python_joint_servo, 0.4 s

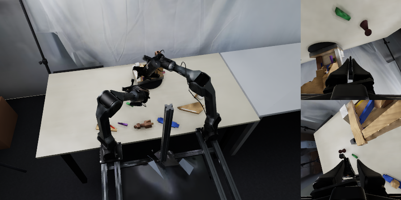R joints 41 110 -101 9 57 54, 350 52 227, 32 39 -86, -18 -87 -46, 35. L joints -55 97 -51 74 53 84, 339 113 159, 82 20 -53, -1 94 33, 6. Camera -560 166 1146, 62 -12 -78, -18 -98 0
right.servo_j([0.714, 1.924, -1.762, 0.163, 0.987, 0.944])
right.gripper.move(0.035)
left.servo_j([-0.961, 1.688, -0.894, 1.293, 0.922, 1.458])
left.gripper.move(0.006)

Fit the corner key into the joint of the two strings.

right.servo_j([0.718, 1.918, -1.760, 0.151, 0.968, 0.951])
right.gripper.move(0.034)
left.servo_j([-0.987, 1.700, -0.884, 1.372, 0.894, 1.521])
left.gripper.move(0.000)
